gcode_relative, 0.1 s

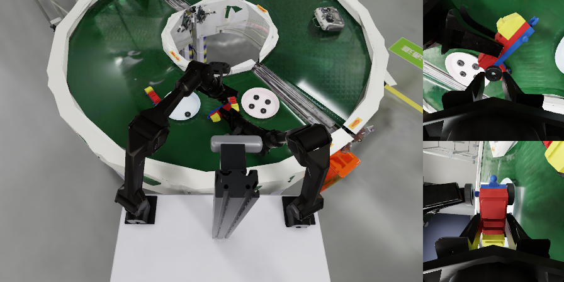R 382 -7 105, 66 72 -21, 0 -28 -96, 31. L 415 -14 152, 25 -35 -90, 34 91 -25, 27. Camera -191 30 936, 47 0 -88, 3 -100 1

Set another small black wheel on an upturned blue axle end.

T1 G91 G1 X0.0 Y0.0 Z0.0 A0.0 B0.0 C0.0 S15.1
T2 G91 G1 X-0.2 Y-0.3 Z-1.0 A0.0 B0.0 C0.0 S16.4
